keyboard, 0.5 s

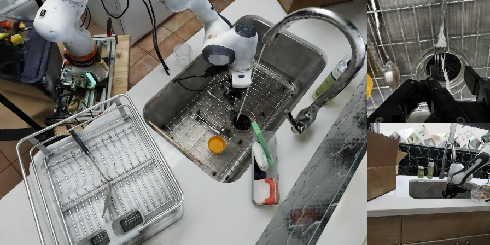R 219 856 550, 9 99 -10, 75 0 66, 42. Camera 976, 0 89 46, 100 0 0

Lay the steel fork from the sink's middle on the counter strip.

> d3 f7 s4
